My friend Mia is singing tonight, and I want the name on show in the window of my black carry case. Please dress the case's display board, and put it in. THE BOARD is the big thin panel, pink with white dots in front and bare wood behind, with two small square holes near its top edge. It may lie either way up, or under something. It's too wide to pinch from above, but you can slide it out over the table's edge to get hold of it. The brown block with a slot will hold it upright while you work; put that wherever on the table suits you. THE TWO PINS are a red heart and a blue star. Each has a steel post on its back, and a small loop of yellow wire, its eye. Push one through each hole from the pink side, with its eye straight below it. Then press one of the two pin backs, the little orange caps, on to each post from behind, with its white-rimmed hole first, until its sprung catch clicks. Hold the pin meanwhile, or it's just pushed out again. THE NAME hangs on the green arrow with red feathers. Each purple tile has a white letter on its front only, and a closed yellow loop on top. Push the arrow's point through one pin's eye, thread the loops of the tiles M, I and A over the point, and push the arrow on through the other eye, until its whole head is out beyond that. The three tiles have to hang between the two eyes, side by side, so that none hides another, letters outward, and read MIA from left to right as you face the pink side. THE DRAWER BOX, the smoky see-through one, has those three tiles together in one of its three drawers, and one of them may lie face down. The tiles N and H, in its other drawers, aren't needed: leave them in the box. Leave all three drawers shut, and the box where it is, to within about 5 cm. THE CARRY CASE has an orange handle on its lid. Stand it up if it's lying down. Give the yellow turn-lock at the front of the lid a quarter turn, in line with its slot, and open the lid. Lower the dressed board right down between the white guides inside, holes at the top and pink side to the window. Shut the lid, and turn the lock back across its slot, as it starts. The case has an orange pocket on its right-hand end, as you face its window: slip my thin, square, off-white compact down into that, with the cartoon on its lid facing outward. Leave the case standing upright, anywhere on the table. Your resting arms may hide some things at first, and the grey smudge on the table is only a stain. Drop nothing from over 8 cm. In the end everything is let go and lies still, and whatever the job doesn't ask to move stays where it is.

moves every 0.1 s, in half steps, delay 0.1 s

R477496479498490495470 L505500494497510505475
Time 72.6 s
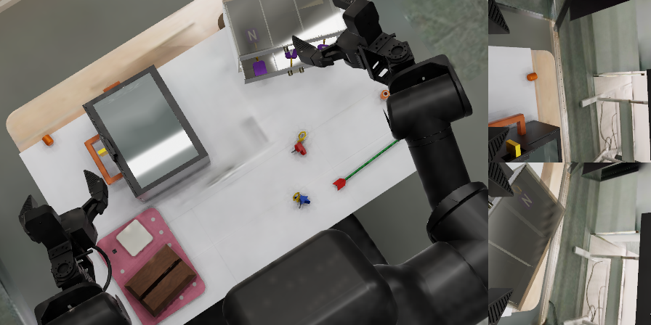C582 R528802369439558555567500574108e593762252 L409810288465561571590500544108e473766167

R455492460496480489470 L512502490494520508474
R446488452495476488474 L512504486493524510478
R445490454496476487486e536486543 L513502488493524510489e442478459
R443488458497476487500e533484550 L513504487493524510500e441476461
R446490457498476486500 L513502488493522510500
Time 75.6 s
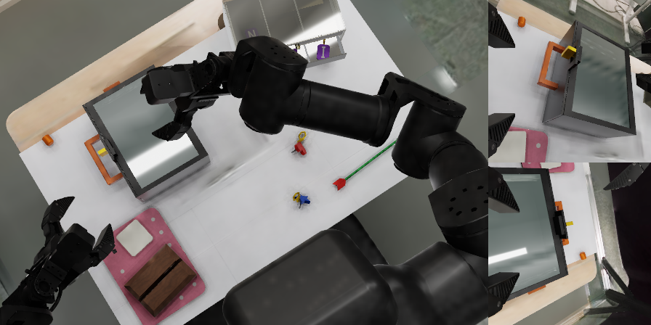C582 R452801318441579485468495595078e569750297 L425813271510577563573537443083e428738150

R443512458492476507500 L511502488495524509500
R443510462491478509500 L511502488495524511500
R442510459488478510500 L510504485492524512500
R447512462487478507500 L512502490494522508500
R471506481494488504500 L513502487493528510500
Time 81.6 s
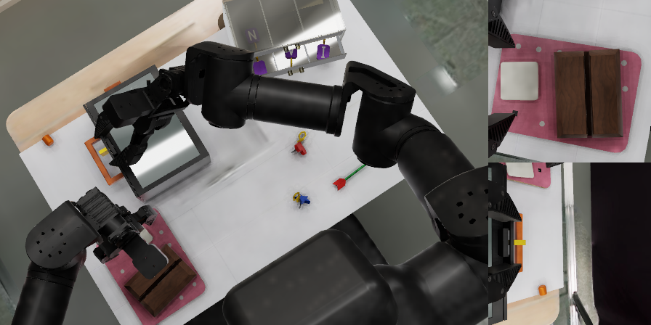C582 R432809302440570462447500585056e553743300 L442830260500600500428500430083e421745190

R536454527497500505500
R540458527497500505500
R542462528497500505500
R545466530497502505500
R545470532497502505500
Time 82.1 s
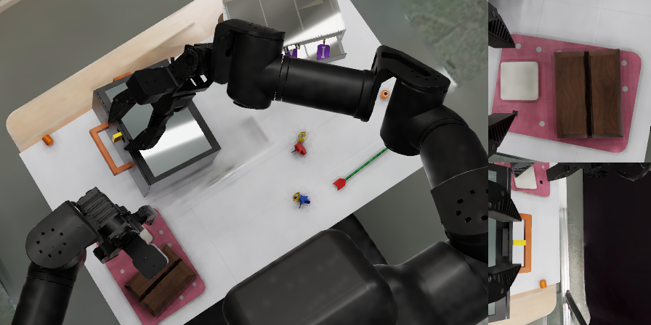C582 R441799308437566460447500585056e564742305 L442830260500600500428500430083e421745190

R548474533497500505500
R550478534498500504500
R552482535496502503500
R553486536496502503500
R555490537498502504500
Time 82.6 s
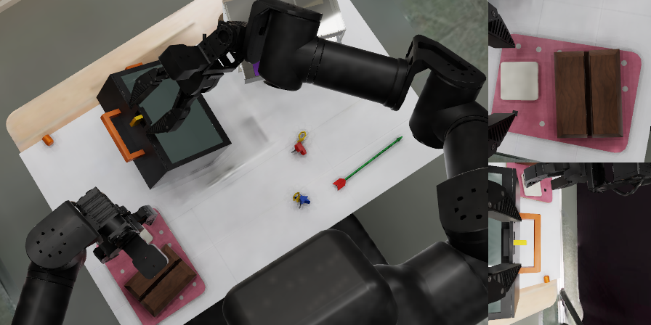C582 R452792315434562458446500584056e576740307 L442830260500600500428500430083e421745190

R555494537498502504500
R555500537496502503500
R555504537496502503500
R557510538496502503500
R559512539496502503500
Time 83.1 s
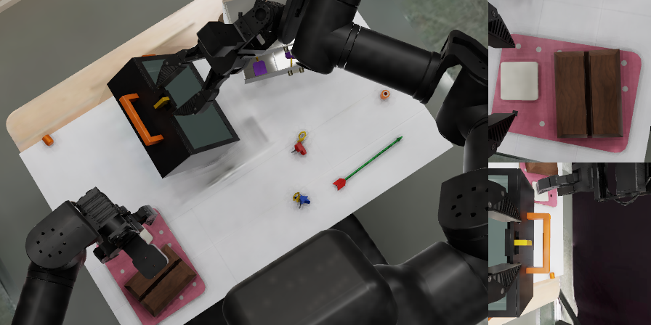C582 R465789323431557456446500584056e586739308 L442830260500600500428500430083e421745190

R560518537496502503500
R558522536e524506488
R556526535497504501500
R553526533496504503500
R536522523
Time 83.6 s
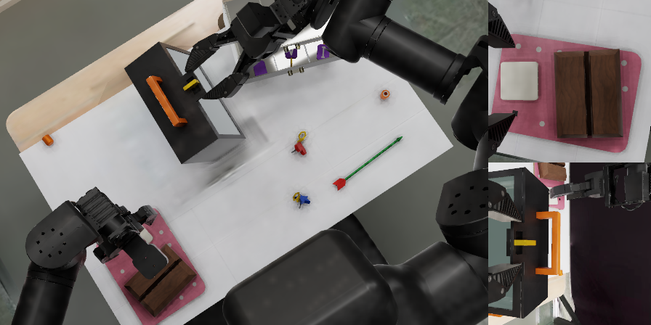C582 R477791331428553455446499584056e591739306 L442830260500600500428500430083e421745190

R529522517497502501500
R526520515
R528522516497500501500
R518516509
R514512507
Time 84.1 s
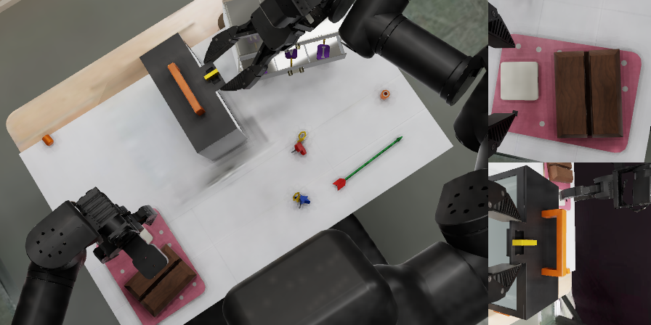C582 R485795336427551454447500585056e592739305 L442830260500600500428500430083e421745190

R511510505
R511510505499500502500
R510510503
R504506500
R504506500
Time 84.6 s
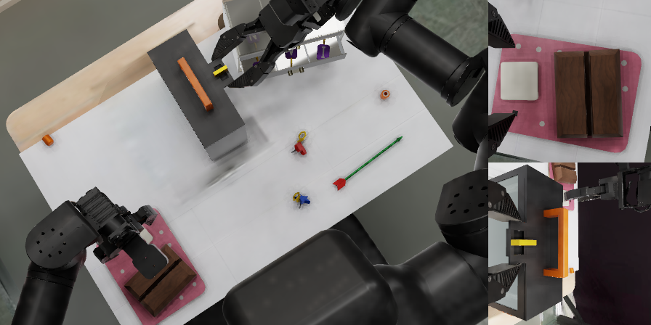C582 R488798338427551454447500585056e592739305 L442830260500600500428500430083e421745190

R506508501
R504506502
hold
hold
hold
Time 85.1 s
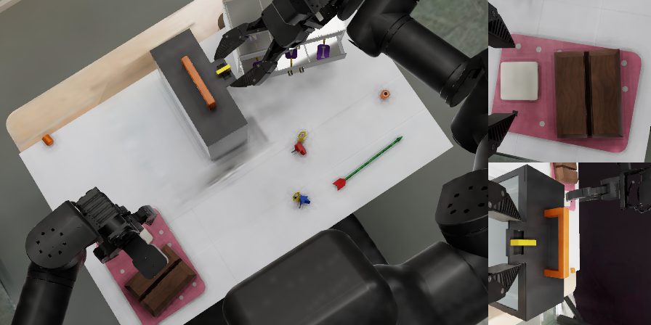C582 R489799338427551454447500585056e591740305 L442830260500600500428500430083e421745190

hold
R501502498500500500516
R501502498500500500516
R501500498500500500513
R500500500500500500506
hold
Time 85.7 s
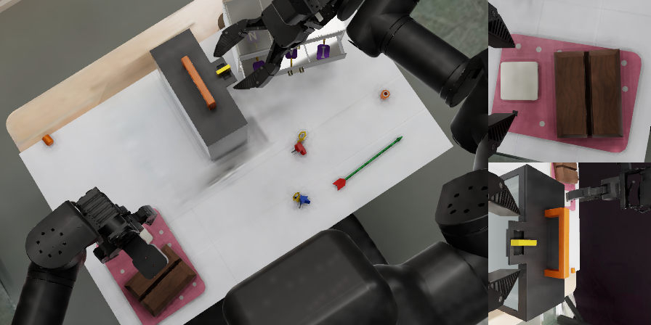C582 R489799338427551454447500585070e592739305 L442830260500600500428500430083e421745190

hold
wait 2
R520470510501502498494
R538442522504502496494
R532452521515504483489
R511476505523506473489
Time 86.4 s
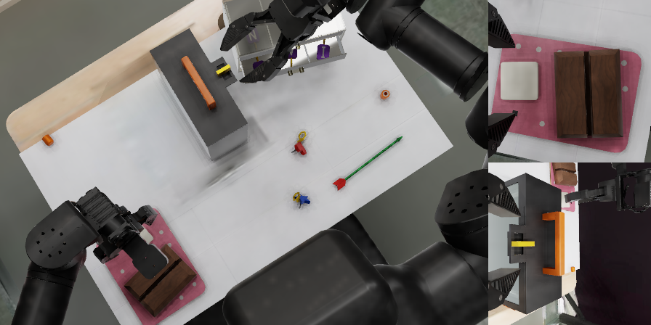C582 R493793341428555457449500586066e597736306 L442830260500600500428500430083e421745190

R499482488523504472490
R501482489523504472494
R497480492525502472500
R495480493527502473500
R489478495527500473500
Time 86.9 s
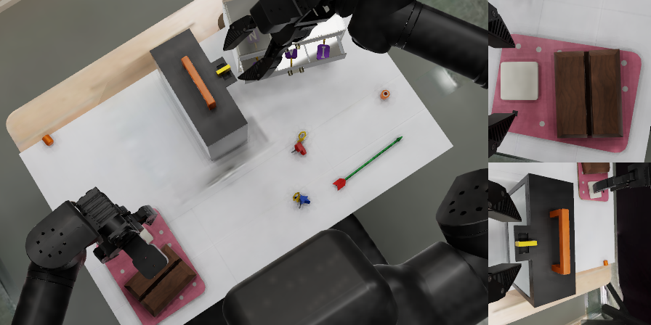C582 R494790340444579475453495588056e603727310 L442830260500600500428500430083e421745190

R488480494527500473500
R480478495528496476500
R478478491527494478500
R477478493525490477500
R473480491526486475500
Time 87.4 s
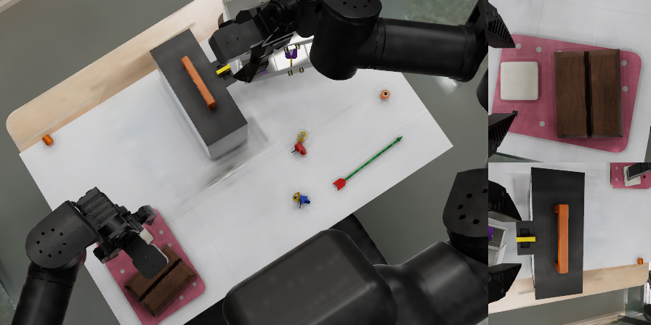C582 R492786340465594496450485585056e594723315 L442830260500600500428500430083e421745190

R472480497525484477500
R471482494524480479500
R474484498522478478500
R474486498520474479500
R473486500516472481500e453476512
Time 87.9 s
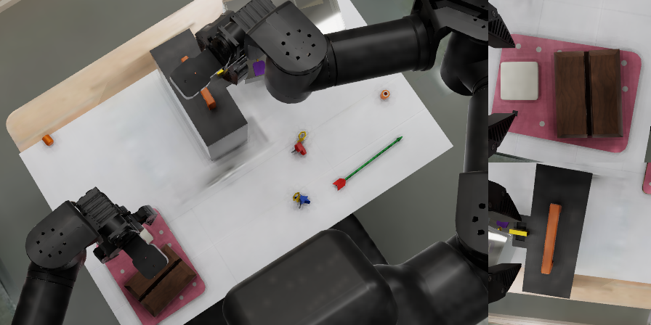C582 R486782339485598512433481572056e579717322 L442830260500600500428500430083e421745190

R475486501514470482500
R477490497510466485500
R479490501509466487500
R484490501505466489500
R483492498503464490500
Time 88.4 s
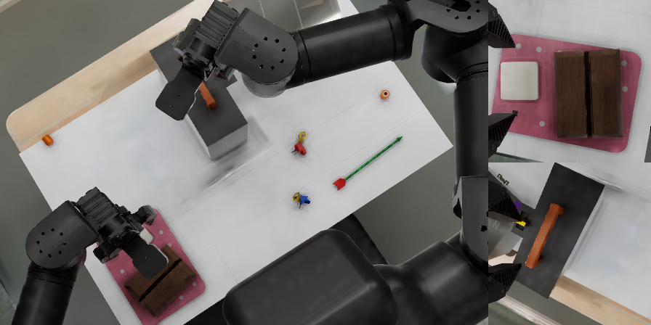C582 R480779338494598519413486547056e570711324 L442830260500600500428500430083e421745190

R485492499500464491500
R487494498497464492500
R490494497496464494500e495470506
R492496498496464494500e492470507
R494494499495464493500
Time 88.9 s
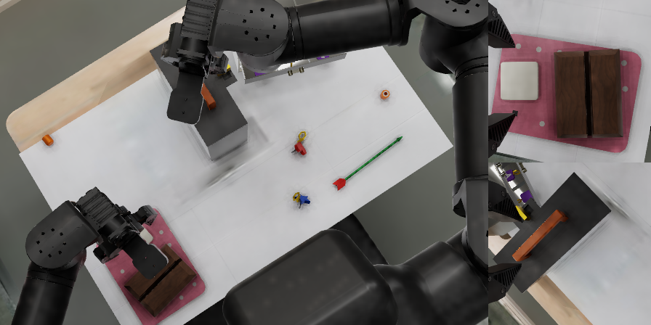C582 R476778337495599515401493515055e568706325 L442830260500600500428500430083e421745190

R495496497492466494500
R496496496491466495500
R497498496489466495500
R498498495488466494500
R500498496488466494500
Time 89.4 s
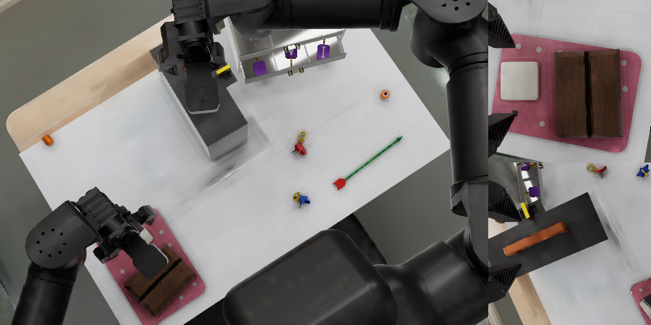C582 R475778335497600505402498482056e563702325 L442830260500600500428500430083e421745190

R503500495488466494500
R504500493488468492500
R504500493488468492500
R502500492486466493500
R501502498491482495500e453490487
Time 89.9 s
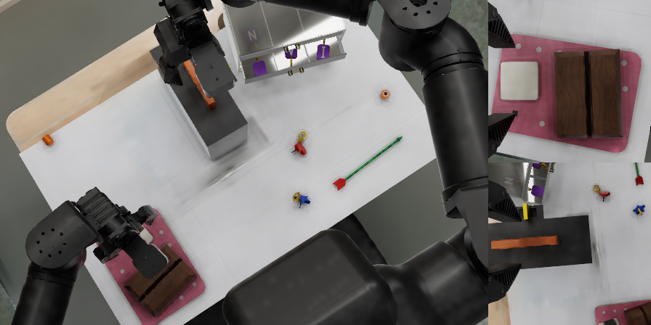C582 R477778332504600493412500452056e553701323 L442830260500600500428500430083e421745190

Re484488496
R502498505
hold
hold
hold
R501516498500498500476
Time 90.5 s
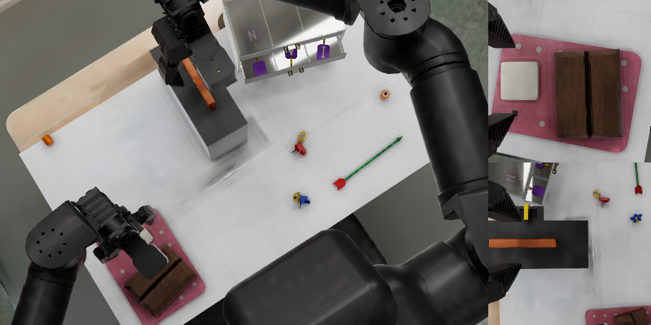C582 R476778332506599492415501448056e547700322 L442830260500600500428500430083e421745190

R501532498500498500476
R504532496500498500482
R504528496500500500493
R504524497
R505522498
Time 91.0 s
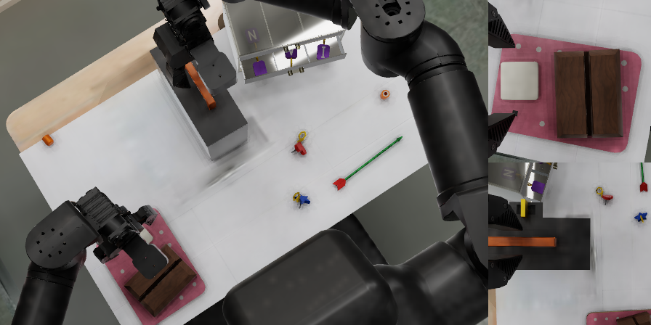C582 R476784332505600492415500447032e547702321 L442830260500600500428500430083e421745190

R504518500
R503516499
R504516497
R504518497
R504516497
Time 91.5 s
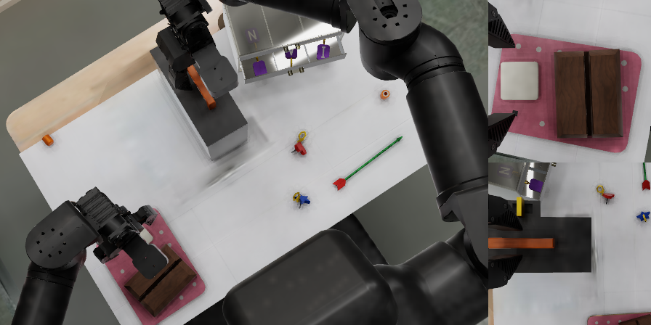C582 R477787332505600492415500447032e546704321 L442830260500600500428500430083e421745190

R502510496498498499468
R501504498498498499468
R501502498500500500477
R503502499500500500486
R503502499500500500486
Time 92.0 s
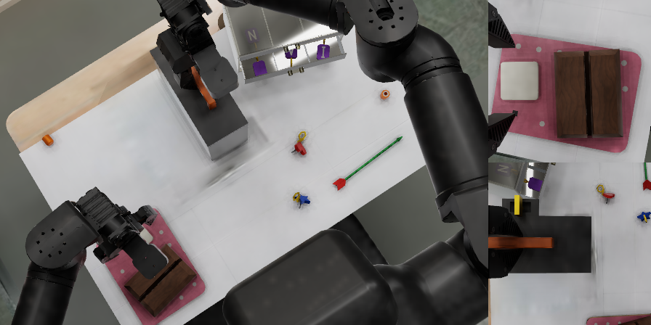C582 R477789332505600492415500447014e546705320 L442830260500600500428500430083e421745190

R503502499500500500486
hold
hold
hold
hold
R498488499500506500490
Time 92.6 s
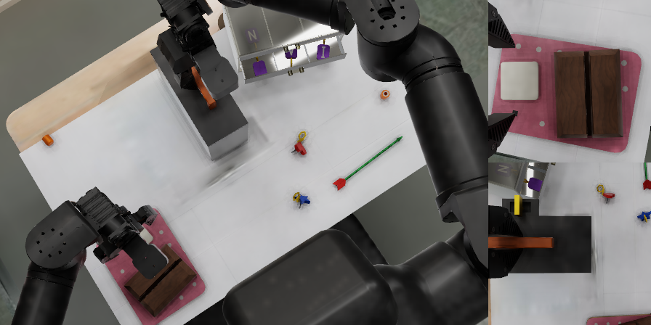C582 R477789332505600492415500447014e546704321 L442830260500600500428500430083e421745190

R494474499500512500490
R482476495500524500490
R470480494499534502490
R464482491500538504490
R466484492500538504490
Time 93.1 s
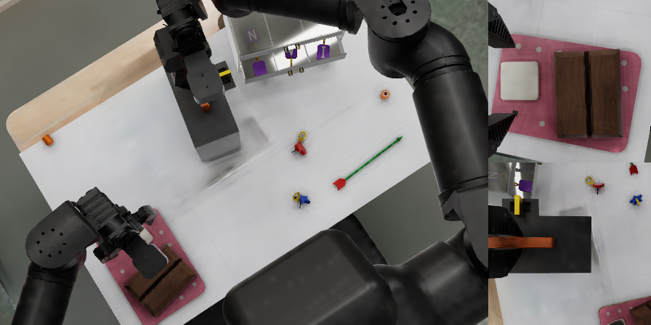C582 R475788331506599491406503465014e550704322 L442830260500600500428500430083e421745190

R469486491498536504490
R467486490498536504490
R466486492500538504490
R466484492500538504490
R467484490500536504490
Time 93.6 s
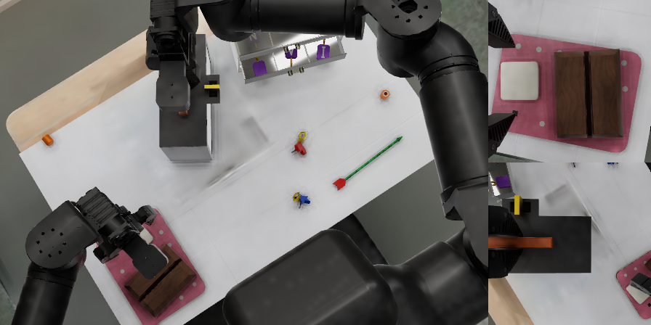C582 R469788329503600490400503500014e553705323 L442830260500600500428500430083e421745190

R467484490500536504490
R464484491500536504490
R462484490498536504490
R461484489500536504490
R463484488500536504490
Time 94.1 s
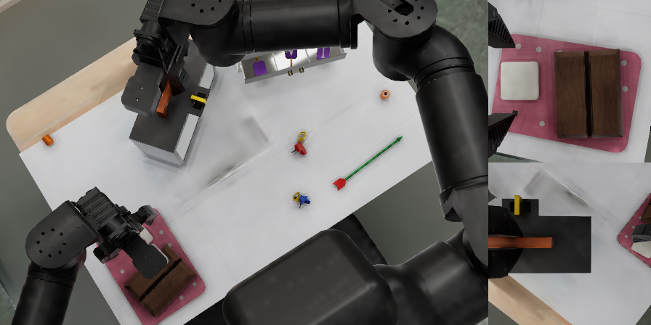C582 R464788328499600490406502534014e551707322 L442830260500600500428500430083e421745190

R462484490500536504490
R463484488500536504490
R462482490500536504490
R462482490500536504490
R466492492500532504490
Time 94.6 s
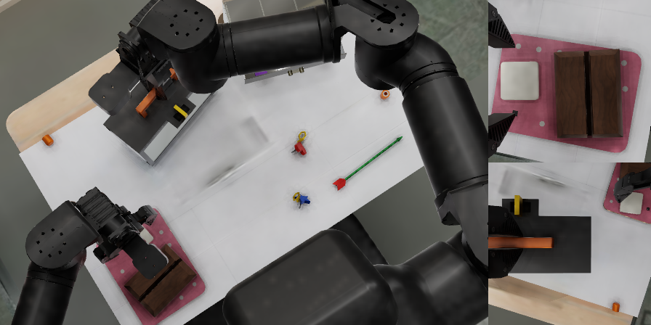C582 R458788326496600492423502564014e545709319 L442830260500600500428500430083e421745190

R470502494501526503490
R479504496499514502490
R486504497
R494504499499500502522
R496504498499500502522
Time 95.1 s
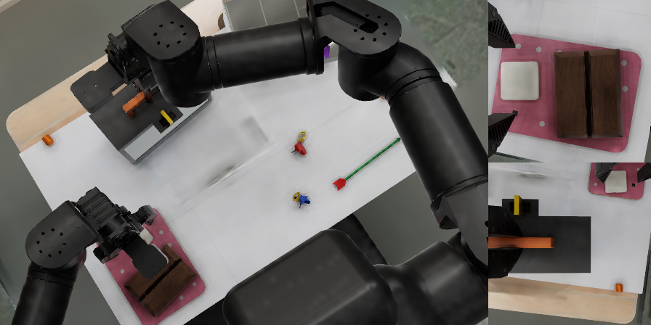C582 R454789325493600493434501575015e540711316 L442830260500600500428500430083e421745190

R496502498500500500519
R498498499500500500508
hold
hold
hold
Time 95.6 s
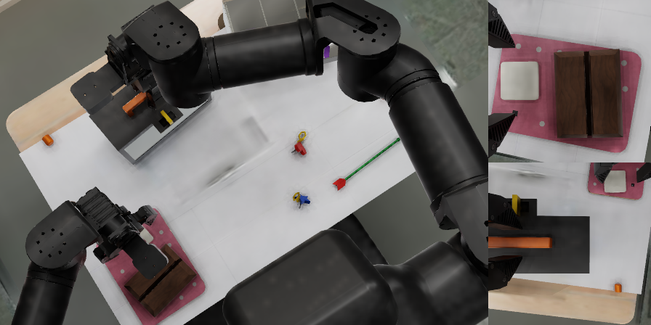C582 R454789325493599493433501575035e540711316 L442830260500600500428500430083e421745190

hold
R503454504500500500521
R505410507500500500521
R499428511503500504515
R496472507503500504506
hold
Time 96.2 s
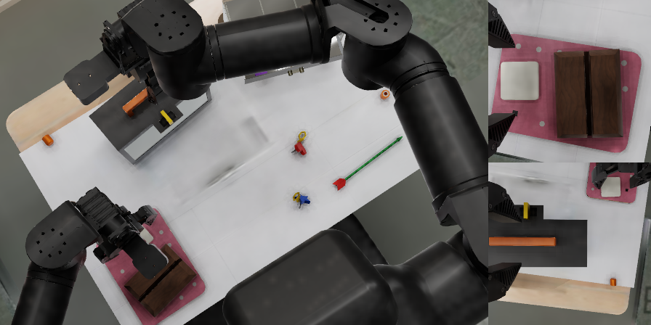C582 R454777326492599493433500575054e541705318 L442830260500600500428500430083e421745190

hold
hold
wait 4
L500506500500500500486
L501512498500500500486
L504512497498500499489
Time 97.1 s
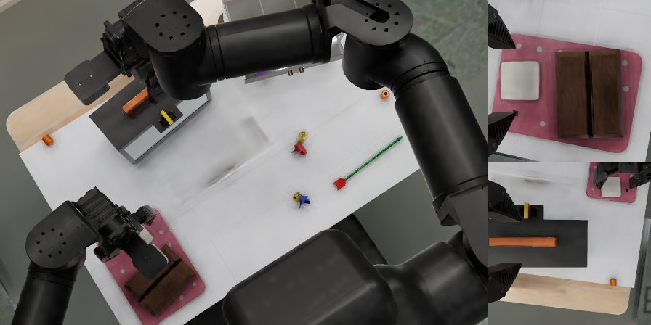C582 R454778326492599493433500575055e542706318 L442830260500600500428500430077e421745190

L505514498499500497495
L503514499
L501512498
L504512497
L504516497
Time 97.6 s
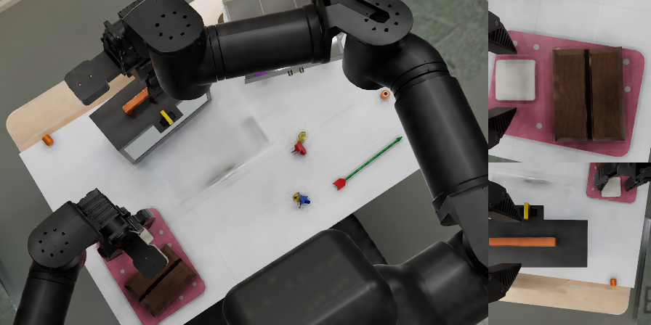C582 R454778326492599493433500575055e542706318 L442833260500600500429500430069e421746190

L504512497
L504512497
L503514499
L503512499
L503508499
